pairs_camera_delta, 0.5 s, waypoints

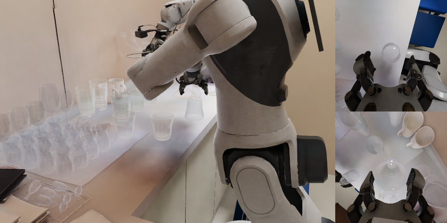R -91 -247 1497, -44 89 9, -45 -31 84, 93. L 117 -82 1327, 12 64 76, 97 8 -22, 93. Camera 509, -1 -94 -35

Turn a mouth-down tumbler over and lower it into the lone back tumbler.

R: position x=-1 y=+44 z=+15 rotation rx=+0.0 ry=+0.1 rz=-0.1 grip=-30 | L: position x=+1 y=+42 z=+17 rotation rx=+0.0 ry=-0.1 rz=+0.1 grip=+1
